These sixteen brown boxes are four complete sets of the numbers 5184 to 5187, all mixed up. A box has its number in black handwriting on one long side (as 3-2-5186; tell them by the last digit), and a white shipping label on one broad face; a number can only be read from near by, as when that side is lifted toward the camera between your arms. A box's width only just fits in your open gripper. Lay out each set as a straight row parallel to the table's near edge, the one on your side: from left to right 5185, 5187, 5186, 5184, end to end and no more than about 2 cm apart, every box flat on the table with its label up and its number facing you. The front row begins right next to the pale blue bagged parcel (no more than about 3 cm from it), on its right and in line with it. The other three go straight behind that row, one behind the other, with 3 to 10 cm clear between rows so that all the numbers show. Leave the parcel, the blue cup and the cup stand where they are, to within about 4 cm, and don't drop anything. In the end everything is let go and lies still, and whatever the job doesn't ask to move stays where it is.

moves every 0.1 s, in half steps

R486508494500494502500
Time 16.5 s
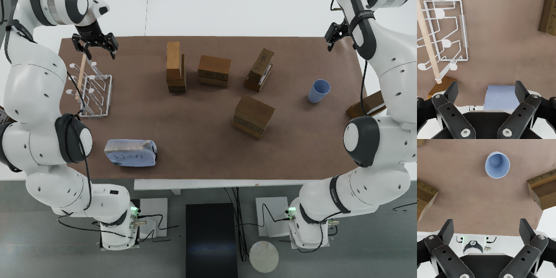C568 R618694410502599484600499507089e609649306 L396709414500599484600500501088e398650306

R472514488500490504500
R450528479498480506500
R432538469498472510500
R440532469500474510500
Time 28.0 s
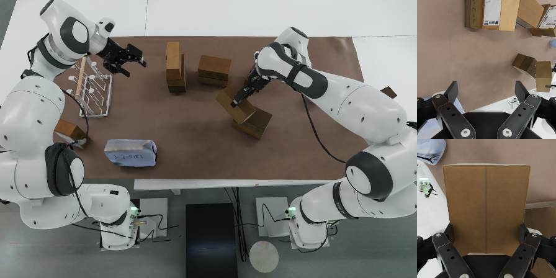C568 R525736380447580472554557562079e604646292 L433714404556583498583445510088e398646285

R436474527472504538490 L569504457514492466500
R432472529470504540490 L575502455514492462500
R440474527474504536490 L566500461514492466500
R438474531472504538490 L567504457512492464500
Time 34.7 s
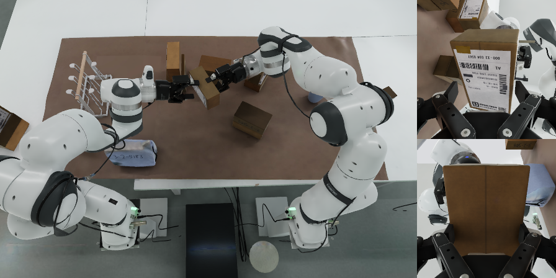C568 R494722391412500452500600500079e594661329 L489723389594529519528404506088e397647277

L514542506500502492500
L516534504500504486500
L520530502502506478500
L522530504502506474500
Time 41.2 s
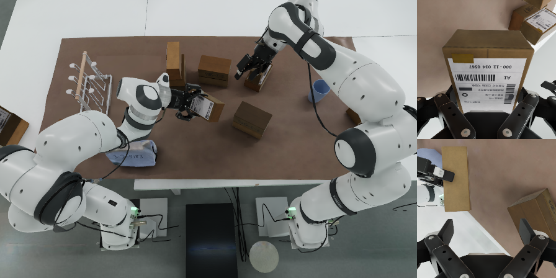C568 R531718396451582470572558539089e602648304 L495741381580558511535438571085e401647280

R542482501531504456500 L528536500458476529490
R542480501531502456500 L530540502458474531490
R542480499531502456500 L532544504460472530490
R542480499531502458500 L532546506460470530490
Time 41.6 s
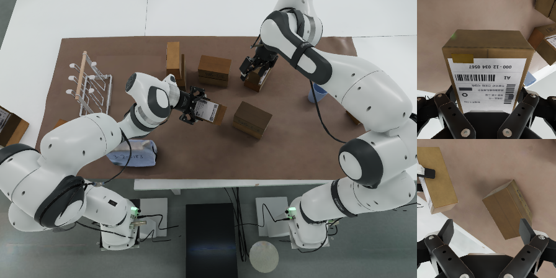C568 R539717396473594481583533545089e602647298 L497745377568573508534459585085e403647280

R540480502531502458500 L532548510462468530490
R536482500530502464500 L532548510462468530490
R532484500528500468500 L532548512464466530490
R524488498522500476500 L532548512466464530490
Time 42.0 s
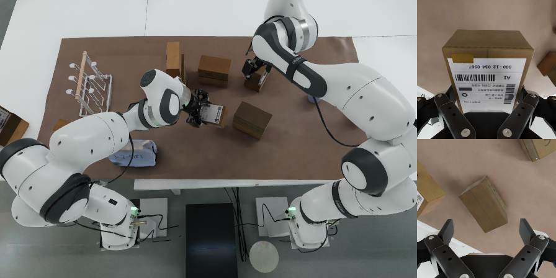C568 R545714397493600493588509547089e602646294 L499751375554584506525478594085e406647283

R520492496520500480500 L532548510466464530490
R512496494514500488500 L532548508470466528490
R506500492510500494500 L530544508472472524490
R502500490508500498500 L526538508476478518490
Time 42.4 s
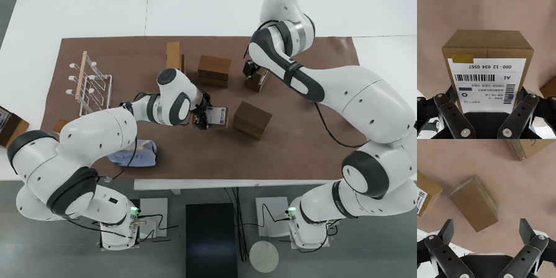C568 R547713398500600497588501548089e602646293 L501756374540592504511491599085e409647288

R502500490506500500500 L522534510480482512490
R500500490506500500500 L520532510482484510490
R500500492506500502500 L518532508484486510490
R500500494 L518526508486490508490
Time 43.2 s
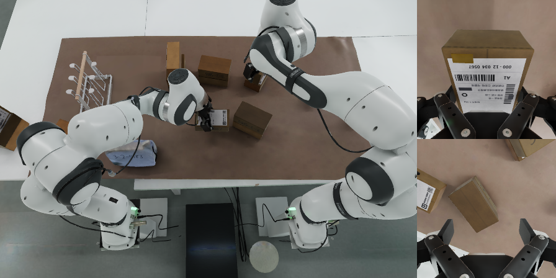C568 R547713396500600500588500547089e603646289 L502761374532595502503497600085e411648293

R500500504 L514514512492496502490
R498500504 L514512512492498502490
R496500504 L514512512492498502490
R496500502 L514512510492498502490
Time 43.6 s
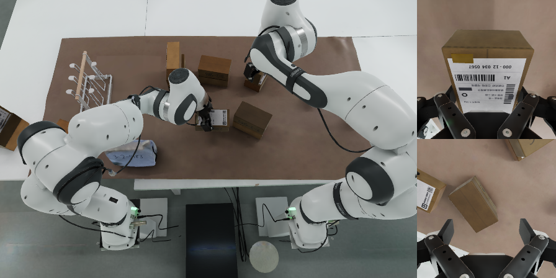C568 R547713396500600500588500547089e603646289 L503761374532595501502498600085e412648294

R496500504 L514512510492498500490
R496500504 L510512508494498500490
R496500504 L506508504
R496500504 L502504500
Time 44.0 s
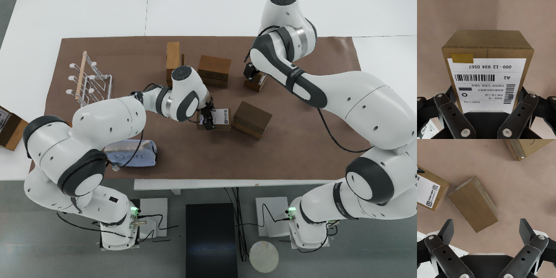C568 R547713396500600500588500547089e603646289 L504763376532595498501501600085e413649298

R496500504 L500498496
R496500504 L498494496
R496500504 L496494496
R496500504 L494496496
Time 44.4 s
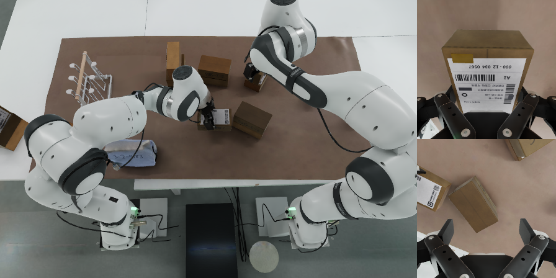C568 R547713396500600500588500547089e603646290 L505764376532595498501502600085e413649299

R498500504 L494496496
L494496496
L494496496
L494496496
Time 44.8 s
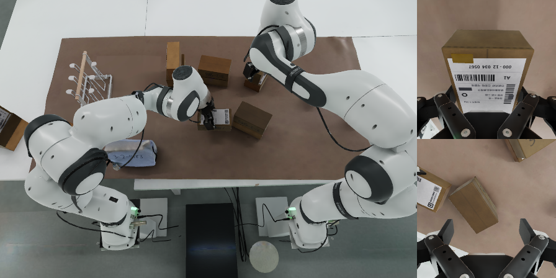C568 R547714397500600500588500547089e603646290 L505763376532595498501502600085e413649298

L494496496
L494498496
L494500496
L494502496
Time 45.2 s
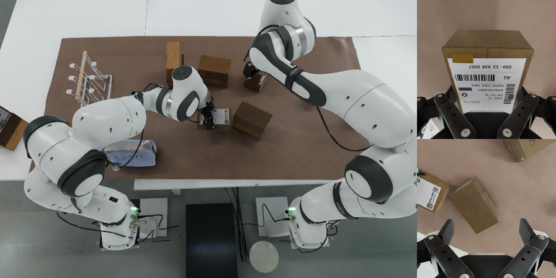C568 R547713397500600500588500547089e603646290 L505763375532595498501501600085e413649298

L496502498
hold
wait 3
L504512502
L506524502498496498490
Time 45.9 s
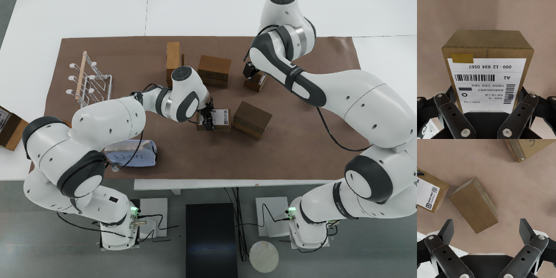C568 R547713397500600500588500547089e603646290 L504763375531595498501501600085e413649297

L506538504
L508550506
L512560506
L516564506
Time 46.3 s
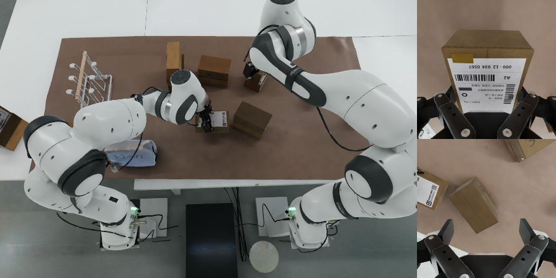C568 R547713397500600500588500547089e603646290 L502768374531595499499501600085e413649298

L520552506
L522548506
L522544508
L520540508
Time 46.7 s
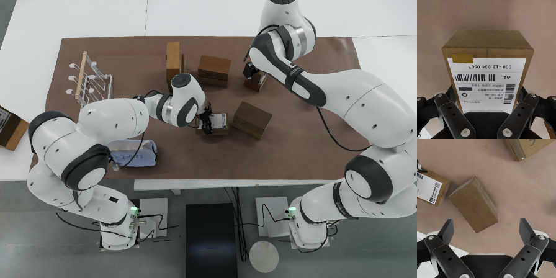C568 R547714397500600500588500547089e603646290 L502773374531595499498502600085e414650302

L520540506
L518538506
L518532506
L518532506
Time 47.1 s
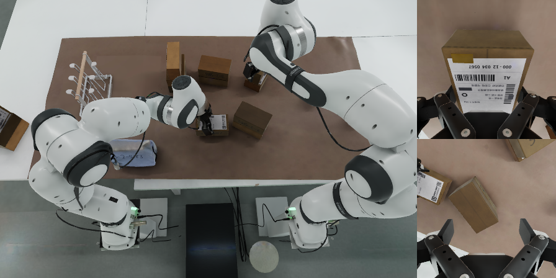C568 R547714397500600500588500547089e603646290 L502776375531595498498502600085e414651304

L518532506
L518530506
L518530506
L518526506
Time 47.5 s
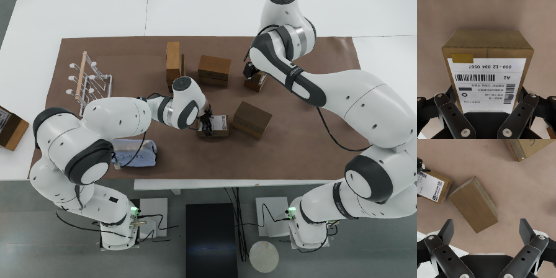C568 R547714397500600500588500547089e603646290 L502777375531595498498502600085e415651305

L518522506
L518520506
L518518506
L516516506
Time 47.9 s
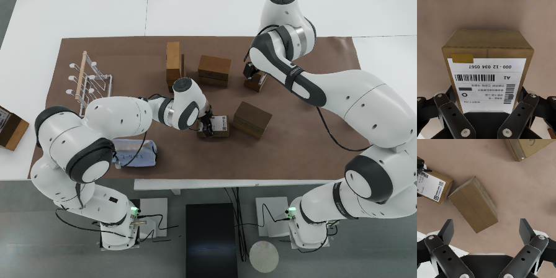C568 R547714397500600500588500547089e603646290 L503779375531595499498502600085e415652306

L512512506
L510504506
L506500506
L504500504
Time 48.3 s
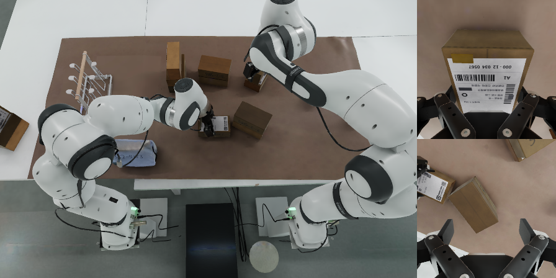C568 R547714397500600500588500548089e603646290 L505780375532595498499502600085e416652308

hold
hold
hold
hold
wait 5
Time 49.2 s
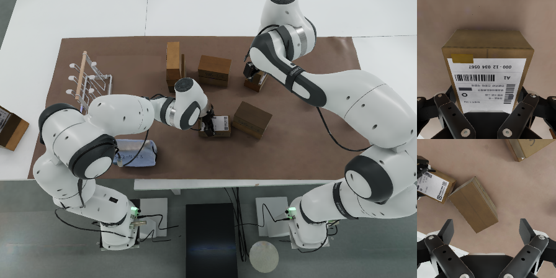C568 R547713397500600500588500547089e603646290 L505780375532595498499502600085e416653308

L498498498500502502514
L498498496
R498510494498496498500 L496490494
R498518492494492498500 L494484490
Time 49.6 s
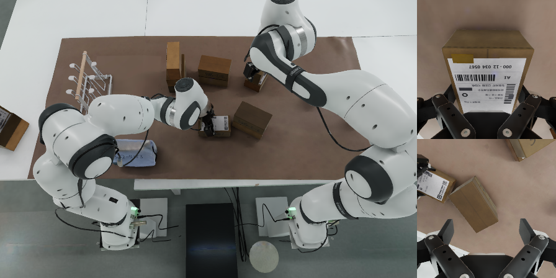C568 R547713396500600499588500548089e603646290 L505780375532595499500501600088e416653308

R496536486488484496500 L488468490498500500500
R492550482484480494500 L484452488498500498500
R488572478478472494500 L478428490498500492500
R484588476474468492500 L474408490498500486500
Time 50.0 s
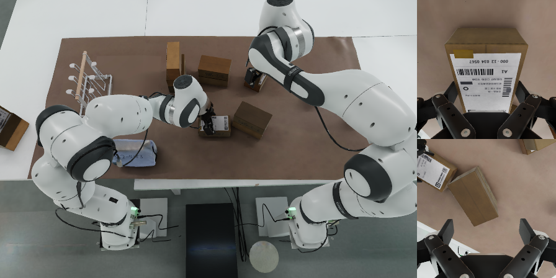C568 R548718392502600492582503557089e602646292 L505776376534594497501502600088e415652306

R480598474470464494500 L468394490498502476500
R478602472468462494500 L460390488496502468500
R478602472468462496500 L450392489496502462500
R478600472468462496500 L440400487495504458500
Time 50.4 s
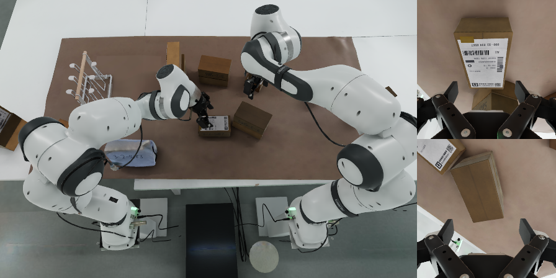C568 R547731387507597477570511571089e600647299 L502761377549587494505505600088e411649296

R480574480476474498500 L448428485498502468500
R484570482480478498500 L444434483498502466500
R486568482480478498500 L442434481496500462500
R488554486486482498500 L450446481496500468500
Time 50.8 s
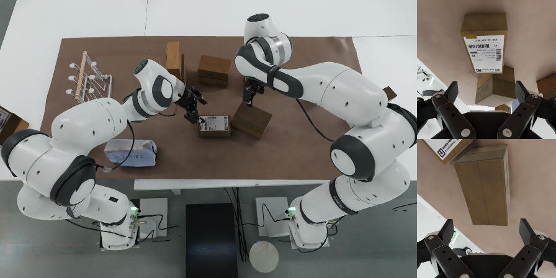C568 R546741384510594468560519577089e597649305 L495751378563577490508506599088e406647290

R490560486486486498500 L440440485498500464500
R492562486488488498500 L438432485498500460500
R492554488492490498500 L450440483498500466500
R494552492494494500500 L444436485498500464500
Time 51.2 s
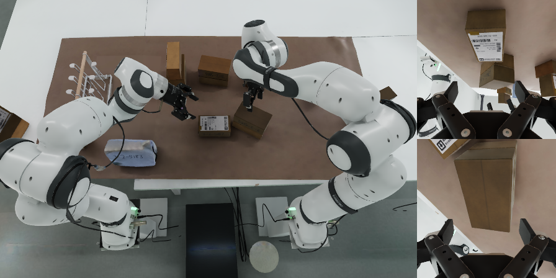C568 R547747382512592463556524579089e596650307 L486744378575565487512506599088e403647286

R494550496 L442430485498500460500
R492544500 L454440485498498464500
R494542502 L448436487498498460500
R494540504 L446430487497498456500
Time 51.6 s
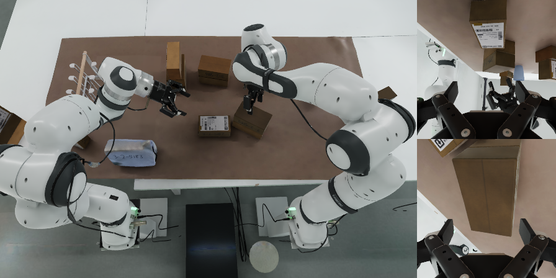C568 R547750380513592462555525579089e596650308 L479736379585551484515506599088e400647285

R492536506 L456438487500498464500
R492530508 L450434489500498460500
R492526508 L450428489499498456500
R492524510 L460436488498496462500
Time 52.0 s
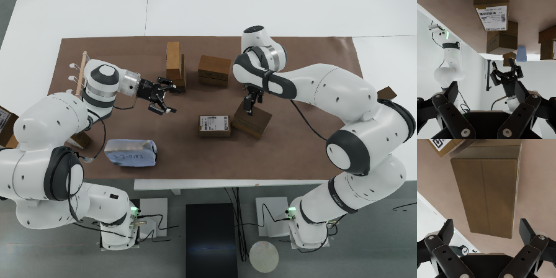C568 R548751380513592462555525579089e596650308 L470727378592535482518504598088e398646286

R492524510 L456438495498496462500
R492524510 L460442496498496464500
R492522508 L464444498498496462500
R494516504 L476462500498496472500
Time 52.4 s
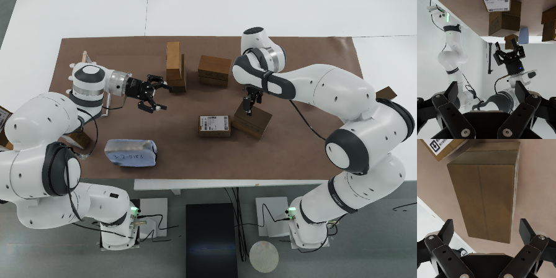C568 R547753381512592463555525579089e596650309 L463719377596520481519502598088e396646286

R496508502 L482470504498496474500
L486472504498496476500
R498496500 L486470504498496476500
R498494500 L484470506500496478500
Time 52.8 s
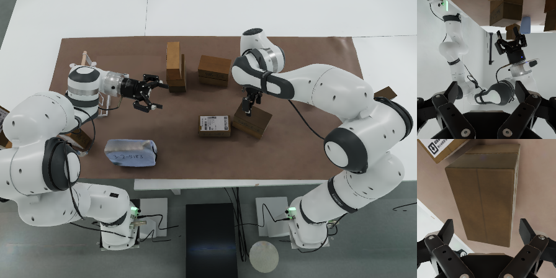C568 R546755381512592462555525579089e595651310 L460716377597512481519502598088e395647288

R500494500 L486474508500496482500
R500494502 L488474508500496482500
R502494502 L490474510500496484500
R502494502 L490474510500496482500
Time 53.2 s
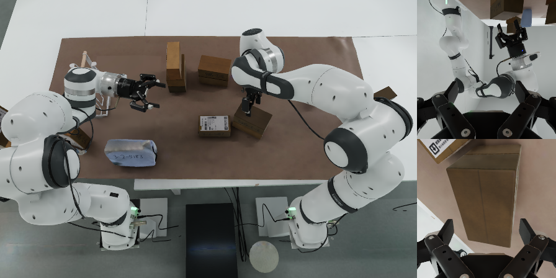C568 R546755381512592462555525580089e595651310 L458714377598507481519501598088e395647289

R502494502 L490476512500496484500
R502496502 L494480512498496486500
R502496500 L498484512498496490500
R504498500 L502486512500496490500
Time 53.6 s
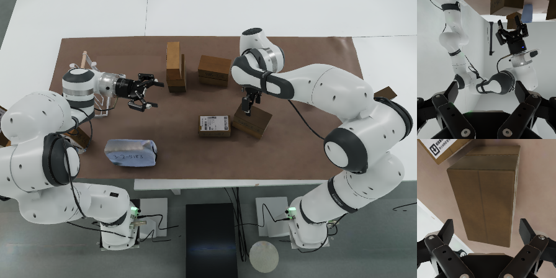C568 R546754381512592463555525580089e595651310 L457713377598504481519501598088e395647290

R504498500 L502486510500496492500
R504498500 L502488510500496492500
R504498500 L502488510500496492500
R504498498 L502492508500498494500
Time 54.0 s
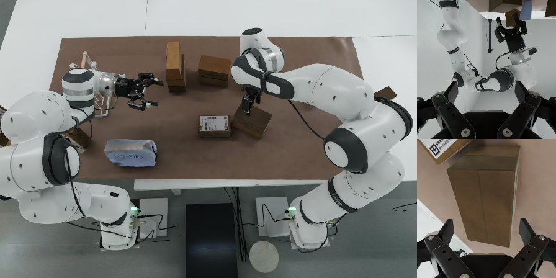C568 R546754381512592463555525580089e595651310 L457711378598501482518500598088e395647290

R504498498 L502496506
R504498498 L504500502
R504498498 L504500502
R504500498
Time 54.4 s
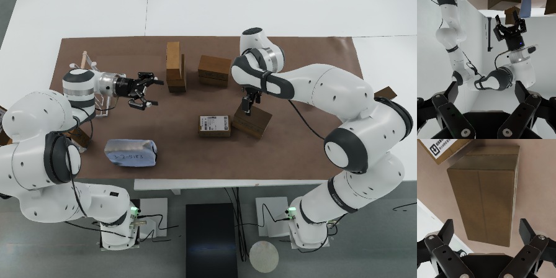C568 R546754381512592463555525580089e595651309 L457711378598500482518500598088e395647291

R504500498
R504500498
R504500498
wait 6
R504510498
R506522496
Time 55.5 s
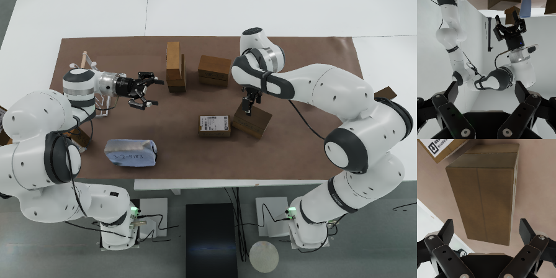C568 R547754381513592463555525580089e595651309 L457711378598500482518500598088e395647291

R510532494
R510538494
R506538496
R500536498
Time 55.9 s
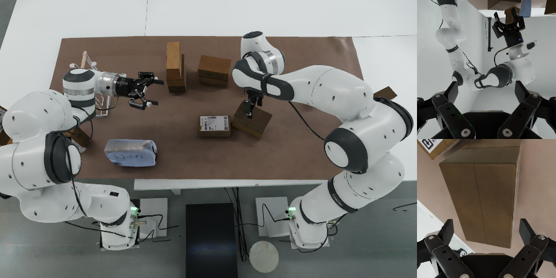C568 R548757379514591461556525579089e595651309 L457711378598500482518500598088e395647291

R494526494
R488520488
R484516484506498502500
R482512480508498500500
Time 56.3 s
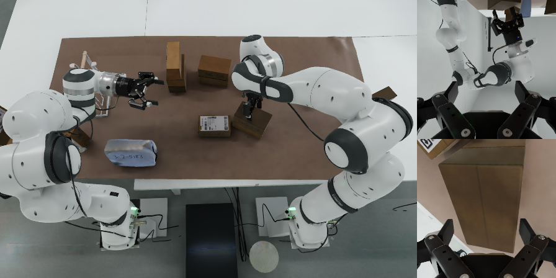C568 R548759378514591461555525579089e595650309 L457711378598500482518500598088e395647291

R482512482508498500500
R486512484510496500500
R490516488510496500500
R494520488510498500500
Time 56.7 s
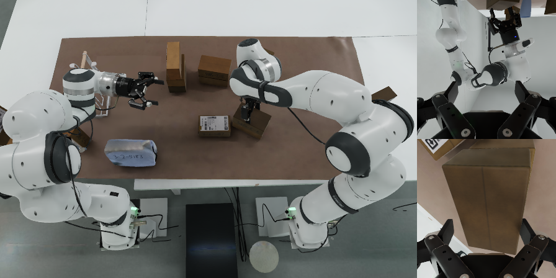C568 R546760375516592464554522581089e595650307 L457711378598500482518500598088e395647291

R496524490510498500500
R496528490510498500500
R498526492514496498500
R496526492516494496500
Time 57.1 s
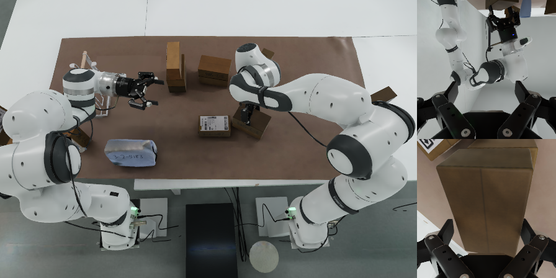C568 R547763374518593468554518582089e595649306 L457711378598500482518500598088e395647291

R496518494520494494500
R494512494524492492500
R496512496526492492500
R498512498526490492500
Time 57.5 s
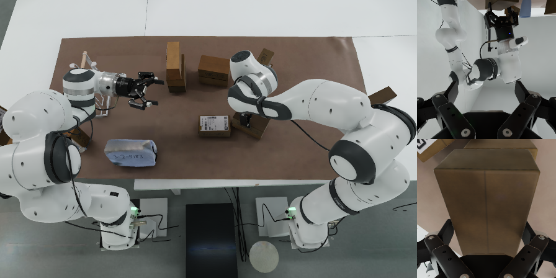C568 R547764374525594478551507586089e595649303 L457711378598500482518500598088e395647291

R498510498520494496500
R498508498512496498500
R496506500508498502500
R494506502
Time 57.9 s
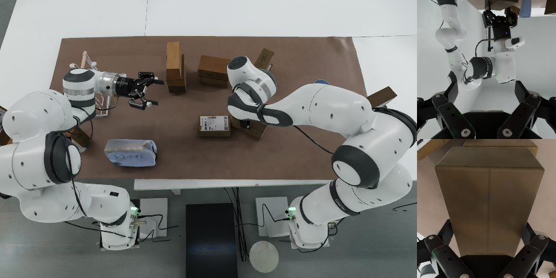C568 R548764374528594483550501587089e596648301 L457711378598500482518500598088e395647291

R494508502
R494508502
R496506500
R498504500
